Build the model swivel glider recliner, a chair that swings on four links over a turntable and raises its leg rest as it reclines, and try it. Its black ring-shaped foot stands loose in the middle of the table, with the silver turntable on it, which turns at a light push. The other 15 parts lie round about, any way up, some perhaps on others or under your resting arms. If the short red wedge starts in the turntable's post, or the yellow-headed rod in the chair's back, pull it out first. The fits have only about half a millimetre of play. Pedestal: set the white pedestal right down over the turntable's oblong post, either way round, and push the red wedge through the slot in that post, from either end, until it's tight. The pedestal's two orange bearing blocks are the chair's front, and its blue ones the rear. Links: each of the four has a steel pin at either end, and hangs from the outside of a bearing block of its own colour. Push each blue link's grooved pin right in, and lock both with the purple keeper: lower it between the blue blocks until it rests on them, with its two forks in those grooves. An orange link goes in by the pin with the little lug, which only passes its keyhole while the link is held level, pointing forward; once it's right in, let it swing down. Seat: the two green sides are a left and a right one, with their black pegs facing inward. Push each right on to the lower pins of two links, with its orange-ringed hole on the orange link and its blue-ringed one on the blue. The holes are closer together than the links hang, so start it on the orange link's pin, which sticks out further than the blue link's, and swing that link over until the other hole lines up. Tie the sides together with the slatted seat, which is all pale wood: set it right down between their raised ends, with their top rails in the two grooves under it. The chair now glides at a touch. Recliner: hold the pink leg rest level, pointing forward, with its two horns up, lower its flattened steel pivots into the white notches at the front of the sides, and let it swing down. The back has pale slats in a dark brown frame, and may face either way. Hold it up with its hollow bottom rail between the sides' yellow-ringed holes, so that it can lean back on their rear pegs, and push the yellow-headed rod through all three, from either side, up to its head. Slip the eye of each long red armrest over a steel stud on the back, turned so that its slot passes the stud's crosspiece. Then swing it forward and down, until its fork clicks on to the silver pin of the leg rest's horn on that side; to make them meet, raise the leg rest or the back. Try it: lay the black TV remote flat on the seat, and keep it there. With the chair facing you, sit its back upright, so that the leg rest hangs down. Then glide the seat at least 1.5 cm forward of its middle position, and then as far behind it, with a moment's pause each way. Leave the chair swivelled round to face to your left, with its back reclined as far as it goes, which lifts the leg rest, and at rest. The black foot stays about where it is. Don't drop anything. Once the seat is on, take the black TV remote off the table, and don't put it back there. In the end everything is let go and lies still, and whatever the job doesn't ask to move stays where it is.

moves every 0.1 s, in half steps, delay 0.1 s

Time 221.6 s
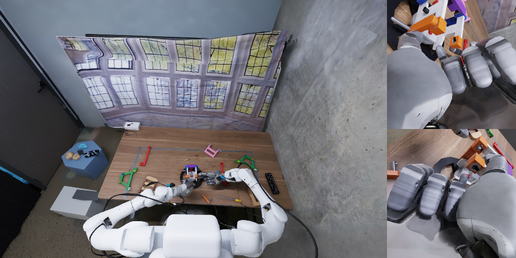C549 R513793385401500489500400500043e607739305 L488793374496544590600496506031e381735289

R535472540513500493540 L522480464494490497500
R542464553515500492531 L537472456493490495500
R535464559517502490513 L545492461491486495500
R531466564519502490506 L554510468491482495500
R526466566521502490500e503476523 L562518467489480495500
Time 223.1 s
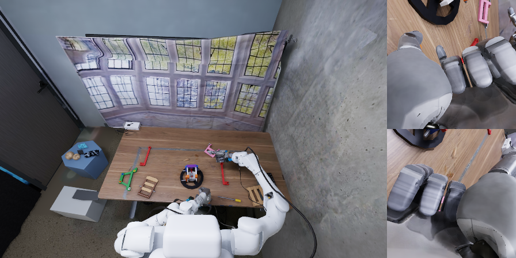C549 R532774423403525498478412459092e608728316 L514799355466562570589497546031e415765283

R508472549521498490500 L551522474488480497500
R509462558524498489500 L565522465487478494500
R505458559525498489500 L554534472489482495500
R501456557527496489500 L543548481491486495500
R501462546523496491500 L528548487492488497500
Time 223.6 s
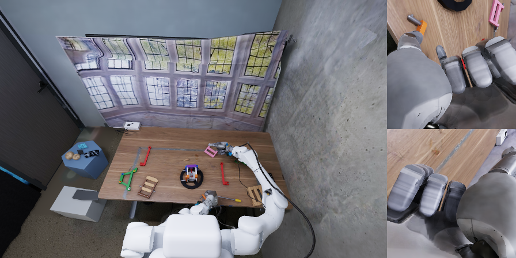C549 R535766437406534503471424442092e607725320 L524806350457568559580499560031e430770277

R499460546523496491500 L515540496494494497500
R496454548527494489500 L504536502
R494460537523494491500 L497530506
R490458533523494491500 L494518503
R488452537528492487500 L498506502
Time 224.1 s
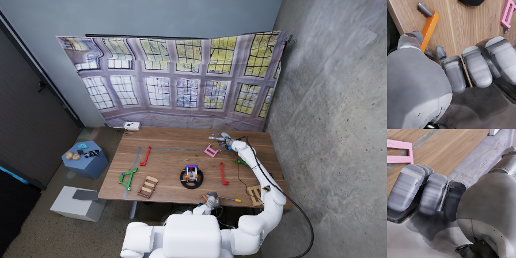C549 R535755449410542508466443425092e605723324 L526814350456571555578500563031e432770275

R487460527521494490500
R483458524523492491500
R481452528530490487500
R484464518521492492500
R480464514519490492500
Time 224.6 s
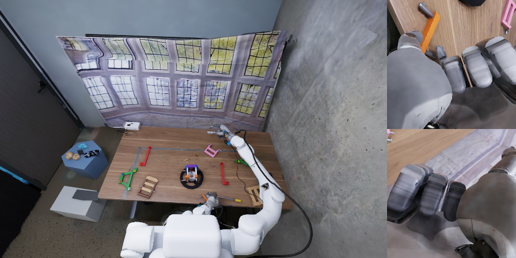C549 R532743455413548513467464413092e603722326 L526814350456571555578500563031e432770275

R478458517528488487500
R466442516534486486500
R463446510534484484500
R461454503532482484500
R460456497532482484500
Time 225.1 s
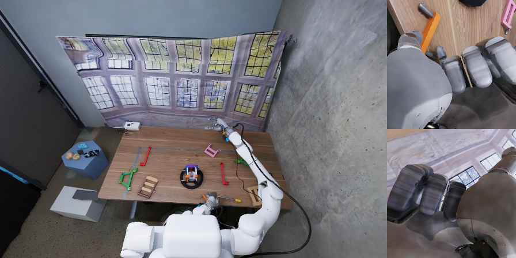C549 R525730459418555517476495403092e601720329 L526815350456571555578500563031e432770275

R457458491530482483500
R453460486530480483500
R450464482530480483500
R448468478530480483500
R449472472528478483500
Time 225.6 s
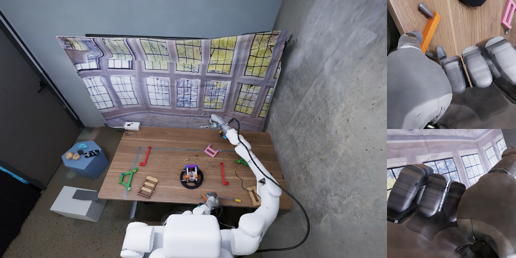C549 R514719456424562521494525403092e599718332 L526815350456571555578500563031e432770275

R451476470528478481500
R454484466528478481500
R454490464526478481500
R456498463525478479500
R458500461527476479500
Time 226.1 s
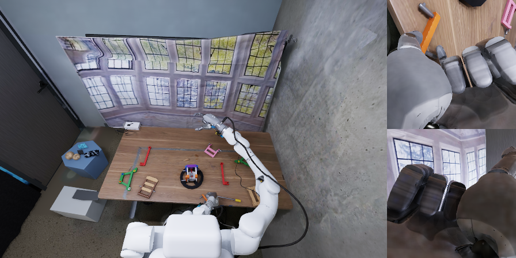C549 R503715447431569523518547414092e597715335 L526815350456571555578500563031e432770275

R461508457525476479500
R463514455523476479500
R465522452523476479500
R466524450523476477500e491498507
R470534450523476477500
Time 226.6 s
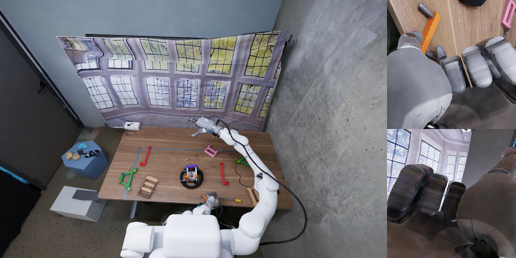C549 R494719436441577525546557432092e596712337 L526815350456571555578500563031e432770275

R470532448523476479500
R478542449521478476500
R480546447519476474500
R484552448519476472500
R490554450519478472500
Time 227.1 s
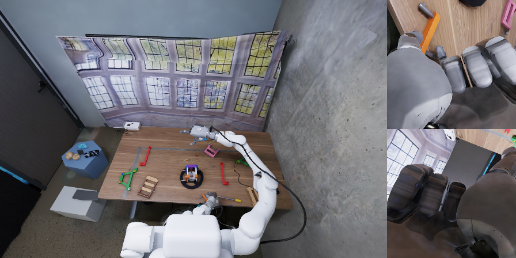C549 R489730423453583530570556455092e595711338 L526815350456571555578500563031e432770275

R492534467510486483500
R498536470508486485500
R502552466513484477500
R500546468510486481500
R500544468510486483500
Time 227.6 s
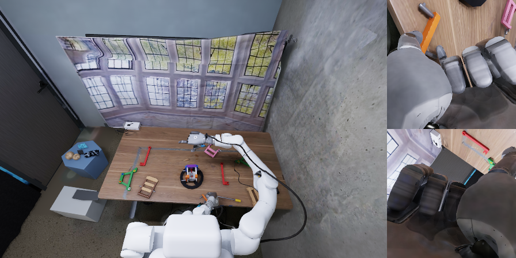C549 R488740415463587533584547471092e595710339 L526815350456571555578500563031e432770275

R510554469513484479500
R508552469510486481500
R510552469508488481500
R514560467511486477500
R514560467509486479500
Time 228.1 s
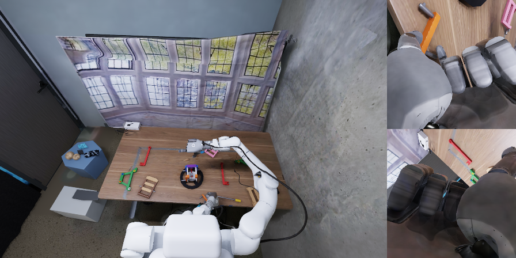C549 R491751409473588538592535484092e595710338 L526815350456571555578500563031e432770275

R512558469509486479500
R516564470511486477500
R514562467511486479500
R514562467508488481500
R514568467509488479500
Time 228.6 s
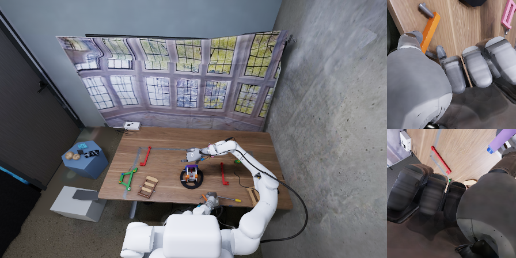C549 R494767402486588545599517498092e595711338 L526815350456571555578500563031e432770275

R516568470509488479500
R509544477504490486500
R505538489503494492500
R502538498503496494500
R502540498501496494500
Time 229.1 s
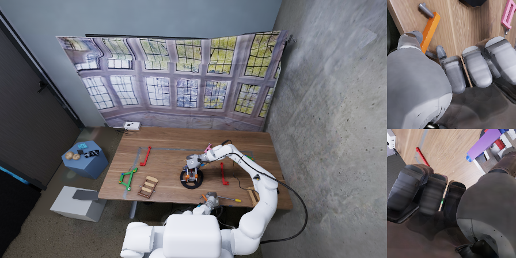C549 R497777399492587549600506505092e595713337 L526815350456571555578500563031e432770275

R500532496501496494500
R502528498
R500524496500498496500
R500522498
R500520498500498498500
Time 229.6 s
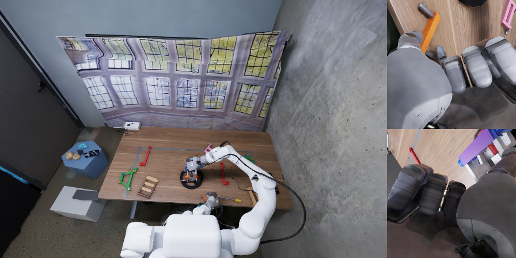C549 R498783399494586550600502508092e594714338 L526815350456571555578500563031e432770275

R500520498500498496500
R500520498
R500512498
R502508498
R500506498
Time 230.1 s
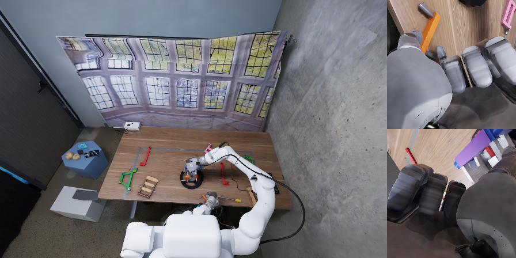C549 R498786399495586550600500509092e593715338 L526815350456571555578500563031e432770275

R500506498
R500504498
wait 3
L493508509
L490514515500500496500
L486514514
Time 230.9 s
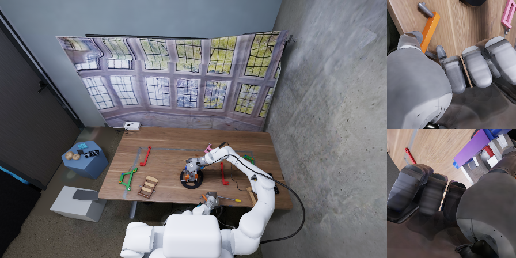C549 R498786399496586550600500509092e593715338 L526815351457571555578498563031e432770275

L487514510
L491514509
L491514509
L491512509
L493508507
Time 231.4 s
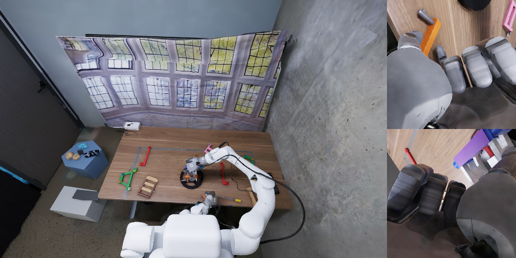C549 R498786399496586550600500509092e593715338 L524818353457572555578498563031e430770276

L493508507
L493508507
L493508505
L496504503
L498500502500500500467
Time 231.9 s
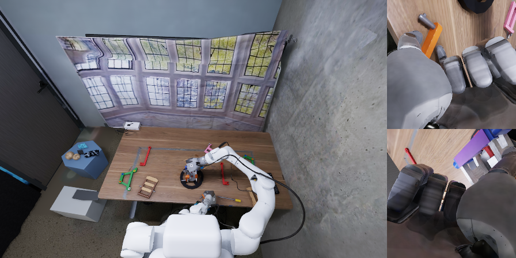C549 R498786399496586550600500509092e593715338 L523820354457572555578498563031e429770276

L498500502500500500467
L500500500500500500492
L500500500500500500495
L500500500500500500495
L500500500500500500495
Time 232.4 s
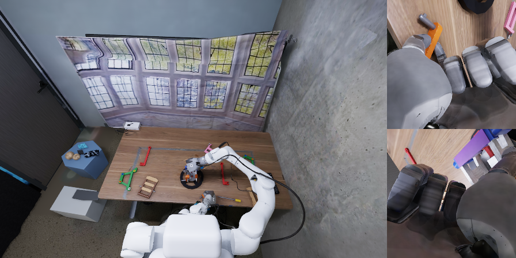C549 R498786399496586550600500509092e593715338 L523820355457572555578498563007e429770276

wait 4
L500486500
L500470500
L502444502
L502426504
L505446505
L505474505
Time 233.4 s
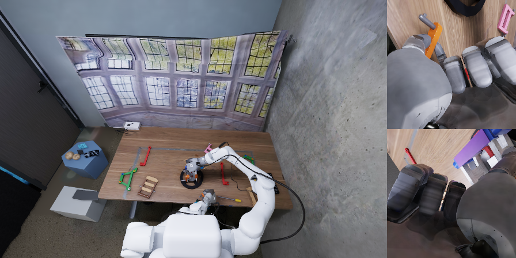C549 R498786399496586550600500509092e593715338 L522811354456572555578499563007e429770278

L502496500
hold
L502496500
L502496500
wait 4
L503486525502516498495
L504472549502534498495
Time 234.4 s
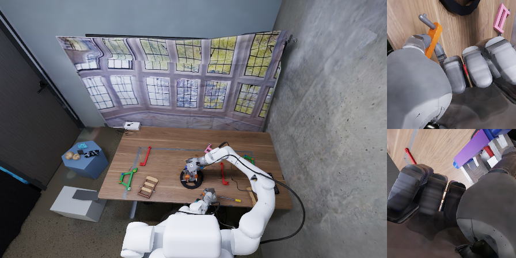C549 R498786399496586550600500509092e593715338 L524809354460573556581498559007e428769282

L495462574506538499495
L490458581506538501495
L493460580506538501495
L492462582506536501495
L489476557506520503495
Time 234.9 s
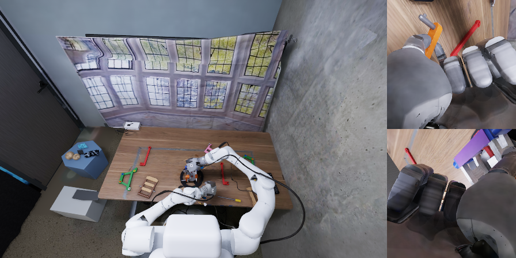C549 R498786399496586550600500509092e593715338 L526800369485572567596495527007e420763300

L488480551504518502495
L497484540502524500495
L492480549504520500495
L491484539504512502495
L483492522502508502495
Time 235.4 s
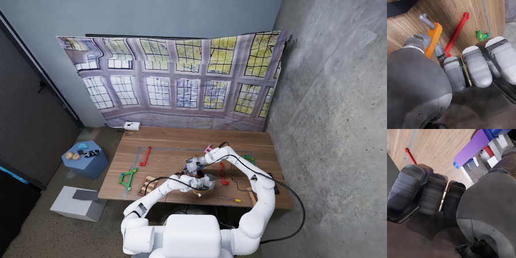C549 R498786399496586550600500509092e593715338 L525795378496571571599494511007e417756312

L478496514
L475500511500502502495
L479500508
L479500508500504500495
L479500506
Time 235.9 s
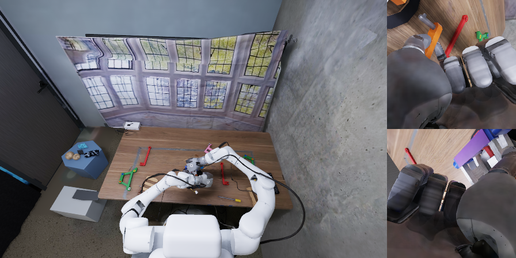C549 R498786399496586550600500509092e593715338 L522794379498571571600494508007e414753314

L477500509
L485500506
L494500503
hold
hold
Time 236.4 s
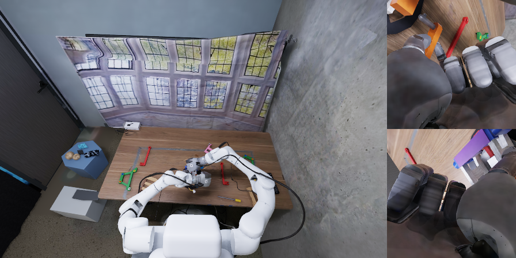C549 R498786399496586550600500509092e593715338 L519794381499570571600494507007e411752314

hold
R501512508 L492502501500502500495
R501520512502502500500 L488502503
R505524513 L485502504500502500495
R503520508 L489502505
R503512506 L492502503
R501510506 L494502503
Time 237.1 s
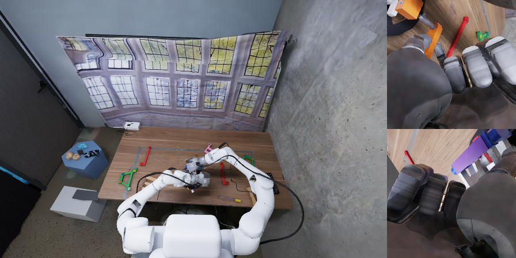C549 R498790401496586551600500508092e592717338 L518794381501571571600494505007e410751314

R501512506
R501514508
R501512506
R502508504
R500504502
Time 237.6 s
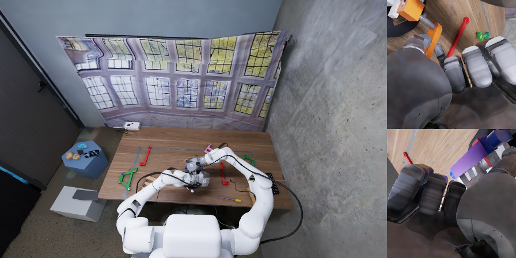C549 R498792402496586551600500508092e591717339 L517794381501571571600494505007e410751314

R500502500500502500460
R502502500500502500460
R500500500500500500460
R500500500500500500460
R500500500500500500460
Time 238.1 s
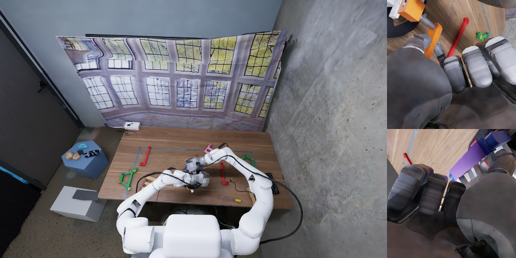C549 R498793403496586551600500507072e591717338 L517794381501571571600494505007e409751314

R500502500
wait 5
L500500502497500494495
L498500502493498489495
L492502503495498493495
L492504499
L494502499
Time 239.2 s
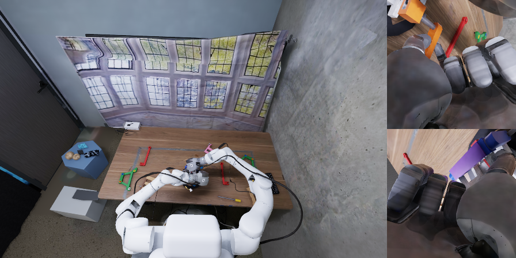C549 R498793403496586551600500507072e591717338 L517794381504572569599489506007e408751313

L494502497
L494502497
L490502497
L492502499
L496502500
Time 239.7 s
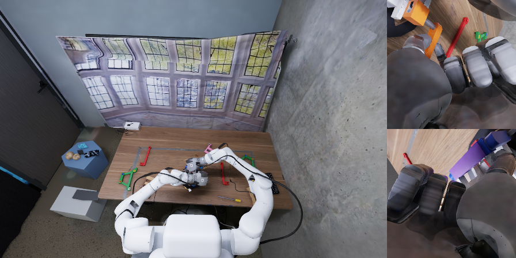C549 R498793403496586551600500507072e591717338 L515794381504572569599489505007e407750313

hold
hold
L490502499500498502495
L482502498500498504495
L480502498499500506495
L486502498
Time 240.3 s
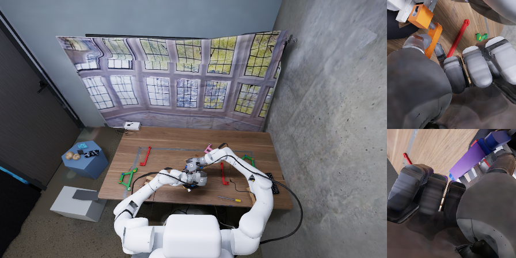C549 R498793403496586551600500507072e591717338 L513794381503573569599490506007e406750312

L488502499
L486502498500500504495
L484502500
L484502498
L488502499
